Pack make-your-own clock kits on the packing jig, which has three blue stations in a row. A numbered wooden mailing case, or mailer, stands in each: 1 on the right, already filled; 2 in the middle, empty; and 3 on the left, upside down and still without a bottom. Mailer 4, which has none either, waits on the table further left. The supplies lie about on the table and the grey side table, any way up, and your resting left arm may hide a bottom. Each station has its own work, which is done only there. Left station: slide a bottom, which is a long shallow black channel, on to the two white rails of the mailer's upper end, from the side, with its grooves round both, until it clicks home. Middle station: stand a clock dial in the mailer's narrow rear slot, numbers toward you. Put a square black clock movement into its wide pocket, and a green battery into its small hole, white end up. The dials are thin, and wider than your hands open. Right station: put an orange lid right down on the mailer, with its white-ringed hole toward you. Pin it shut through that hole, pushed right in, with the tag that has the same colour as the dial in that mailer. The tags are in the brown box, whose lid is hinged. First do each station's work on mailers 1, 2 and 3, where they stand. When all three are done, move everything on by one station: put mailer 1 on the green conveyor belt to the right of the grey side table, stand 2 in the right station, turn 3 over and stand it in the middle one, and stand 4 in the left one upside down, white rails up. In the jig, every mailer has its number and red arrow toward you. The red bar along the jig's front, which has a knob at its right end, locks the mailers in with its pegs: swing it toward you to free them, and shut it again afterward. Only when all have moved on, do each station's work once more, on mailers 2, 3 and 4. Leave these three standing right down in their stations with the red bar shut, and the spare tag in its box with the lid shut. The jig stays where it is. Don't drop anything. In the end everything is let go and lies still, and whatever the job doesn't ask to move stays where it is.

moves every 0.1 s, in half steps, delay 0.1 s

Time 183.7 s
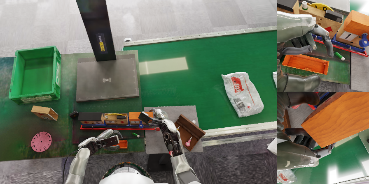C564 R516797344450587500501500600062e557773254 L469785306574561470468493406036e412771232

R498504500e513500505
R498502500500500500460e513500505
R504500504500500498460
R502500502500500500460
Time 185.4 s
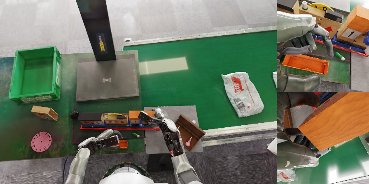C564 R516793344451587499501501600039e558772254 L469785306574561470468493406036e412771232

R496478502
R498490502
R498496502
R498496502
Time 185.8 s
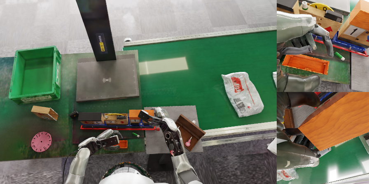C564 R515790344450587500501501600039e557772255 L469785306574561470468493406036e412771232

R498496502
R498496500
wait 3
R500496502e504500502
R501486510506498501490e515498510
R506476519512498501490e532494518
R511468525514496500490e550490528
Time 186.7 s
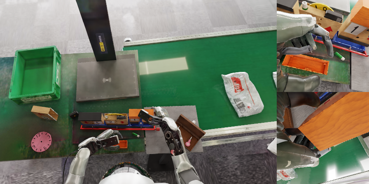C564 R515787345449586502500498600039e560772256 L469785306574561470468493406036e412771232

R517466528514496500490e564484535
R528464533516498500490e577476541
R542468533514500498490e587468542
R560476533508504497490e595458541
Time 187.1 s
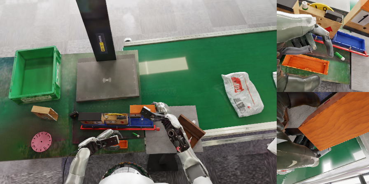C564 R517780350446583509498488599039e572768263 L469785306574561470468493406036e412771232

R578486533504508498490e601448537
R601494535502514496490e604438530
R627500534495522494490e605430522
R651504533493532495490e602424512
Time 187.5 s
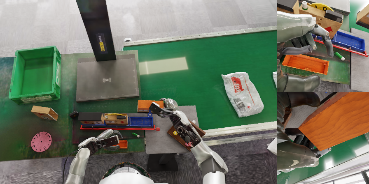C564 R531777355445582513504487599039e591758269 L469785306574561470468493406036e412771232

R673506530491538495490e597422501
R688506523489544493490e589422490
R699500513489550493490e583424482
R699498501491550495490e573428473
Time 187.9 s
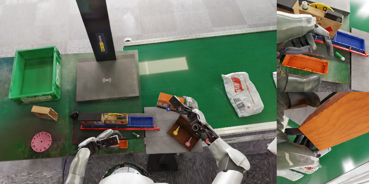C564 R563779360450584520530495595039e609744269 L469785306574561470468493406036e412771232

R692494492494550497490e563436469
R675492484496546496490e551446468
R647490479496540496490e539456471
R612492479498532496490e528468477
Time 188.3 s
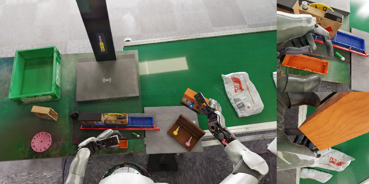C564 R598779357459586530559500581039e621732264 L469785306574561470468493406036e412771232

R571494486500520498490e516480484
R532496494500508498490e507492493
R512498499
R506498501
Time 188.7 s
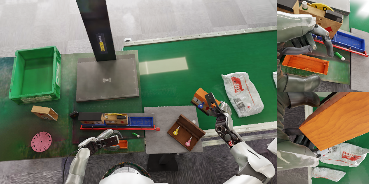C564 R609778355463587534568500573039e624728261 L469785306574561470468493406036e412771232

R506498499
R506498499
R506498501
R504500502
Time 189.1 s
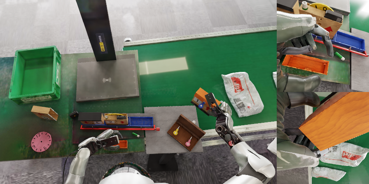C564 R609778355463587534568500573039e624728261 L469785306574561470468493406036e412771232

hold
hold
hold
hold
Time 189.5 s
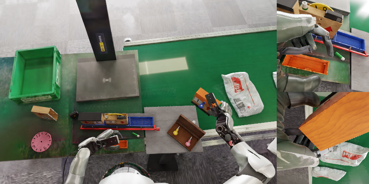C564 R610778355464587534568500573039e624728261 L469785306574561470468493406036e412771232

R502504504e498504502
R509512511502504500490e491512507
R518530518504508502490e481526512
R523550522504510502490e472540517
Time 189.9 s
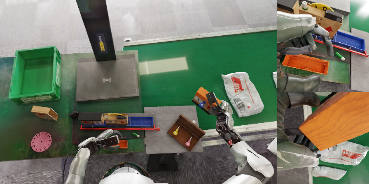C564 R612779357464586536570499572039e623730262 L469785306574561470468493406036e412771232

R528570519502514502490e464552518
R531586508502516502490e455560515
R533600492498518502490e453562509
R531610474494518501490e452562504
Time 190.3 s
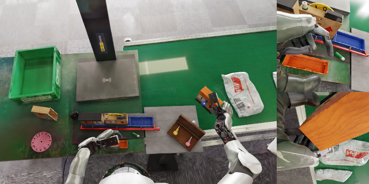C564 R620794361469584543578497563039e614741266 L469785306574561470468493406036e412771232

R526610463494518501490e454558499
R521602455492516501490e457550495
R515582456492512501490e467538494
R506554469494508501490e479524494
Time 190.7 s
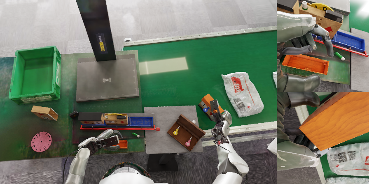C564 R625811354473586544584499554039e607750266 L469785306574561470468493406036e412771232

R500526484e490510497
R499508494
R500502498
hold
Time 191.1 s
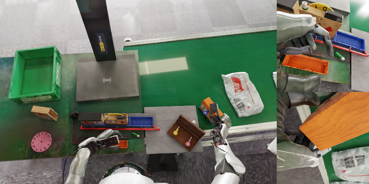C564 R626815352474587543585500552039e605752265 L469785306574561470468493406036e412771232

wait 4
R500506498
R500510498
R500512498
R498512498
R498510500
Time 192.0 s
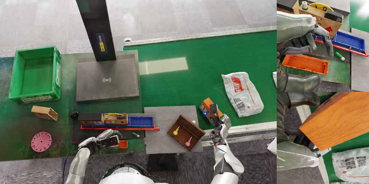C564 R626817351475587543585500552039e604753266 L469785306574561470468493406036e412771232

R498510500
R498508502
R498506502
R498506502e484512500
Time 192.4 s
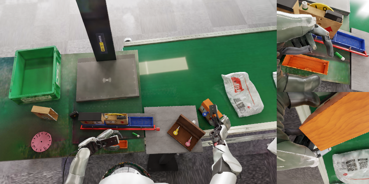C564 R626819351475587542585500552039e602754267 L469785306574561470468493406036e412771232

R498508502e482512502
R496516496500500502490
R496514498
R498506500
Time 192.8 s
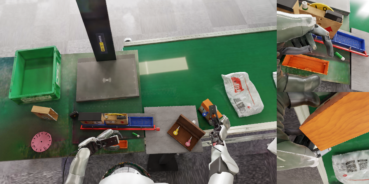C564 R626821351474587543585499553039e599755267 L469785306574561470468493406036e412771232

hold
hold
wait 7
R500500500500500500527
R500500500500500500527
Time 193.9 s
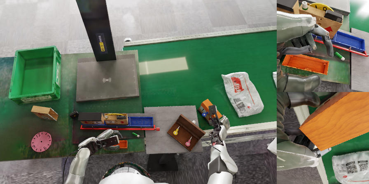C564 R626821351474587543585499553039e598756268 L469785306574561470468493406036e412771232

R500500500500500500521
R500502498500500500506
hold
hold
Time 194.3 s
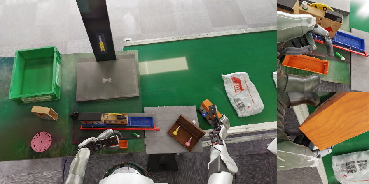C564 R626821351474586543585499553057e599755267 L469785306574561470468493406036e412771232

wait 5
R504490496
R507478491
R514474484
R516476482
R514476482
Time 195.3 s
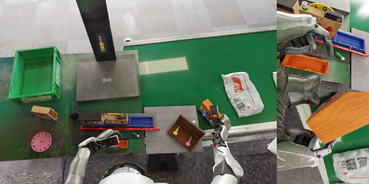C564 R626816349473586544585500552057e605754262 L469785306574561470468493406036e412771232

R514480484
R511478487500492500507e523498469
R507476489502484500507e524496467
R508476485502482502505
